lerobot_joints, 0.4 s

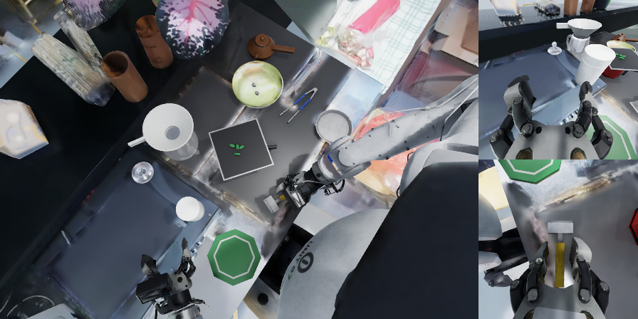R joints -122 -16 70 -130 -65 -10 12, 182 -138 20, 28 69 -67, 93 -38 1, 42. L joints 109 -31 -69 -127 51 10 7, 367 171 169, 83 -52 -19, -53 -85 0, 90. Camera 246 16 885, 14 -20 -97, -81 -58 0
{"right_j1.pos": -122.3, "right_j2.pos": -15.9, "right_j3.pos": 69.7, "right_j4.pos": -129.7, "right_j5.pos": -64.9, "right_j6.pos": -10.4, "right_j7.pos": 11.7, "right_grip.pos": 35, "left_j1.pos": 109.1, "left_j2.pos": -30.8, "left_j3.pos": -69.4, "left_j4.pos": -127.0, "left_j5.pos": 50.8, "left_j6.pos": 10.4, "left_j7.pos": 7.2, "left_grip.pos": 75}

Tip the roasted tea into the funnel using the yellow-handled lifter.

{"right_j1.pos": -122.2, "right_j2.pos": -16.2, "right_j3.pos": 69.6, "right_j4.pos": -129.3, "right_j5.pos": -64.3, "right_j6.pos": -10.1, "right_j7.pos": 11.6, "right_grip.pos": 26, "left_j1.pos": 109.1, "left_j2.pos": -30.8, "left_j3.pos": -69.4, "left_j4.pos": -127.0, "left_j5.pos": 50.8, "left_j6.pos": 10.4, "left_j7.pos": 7.2, "left_grip.pos": 75}
